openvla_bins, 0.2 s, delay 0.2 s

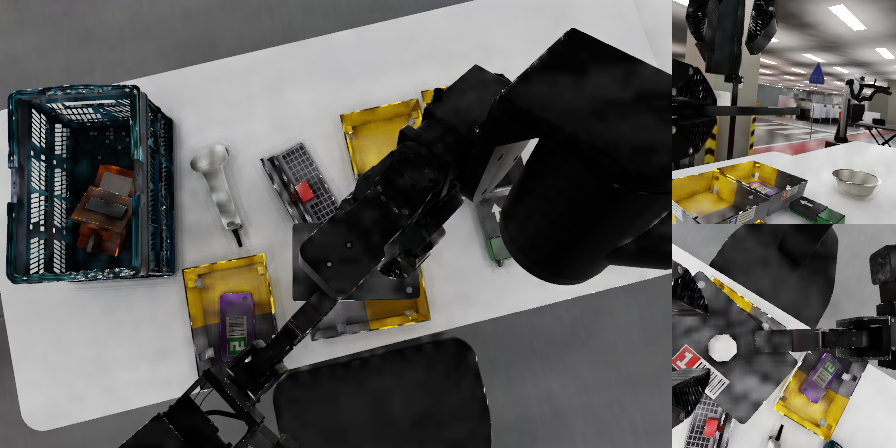R 42 27 542, -17 37 91, -71 -69 15, 45. L -7 93 612, 70 -70 12, 5 21 98, 9. Camera 853, -1 -12 -99

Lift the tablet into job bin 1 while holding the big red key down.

128 128 128 128 128 128 121 128 128 128 128 128 127 0
